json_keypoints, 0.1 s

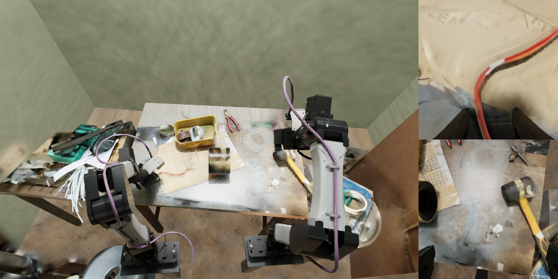R 275 -277 311, 48 0 -88, -2 -100 -1, 90. L 307 237 22, 31 -36 -88, -69 -72 5, 34. Camera -132 20 933, 57 -3 -82, -6 -100 0
{"right": {"points": [217.9, -277.0, 416.3, 276.1, -222.5, 311.2, 274.2, -332.1, 310.5]}, "left": {"points": [269.4, 280.1, 127.9, 287.8, 217.8, 23.5, 325.4, 256.9, 20.8]}}

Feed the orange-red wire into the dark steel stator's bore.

{"left": {"points": [276.7, 278.0, 120.7, 298.3, 218.9, 15.0, 334.9, 258.4, 14.1]}}
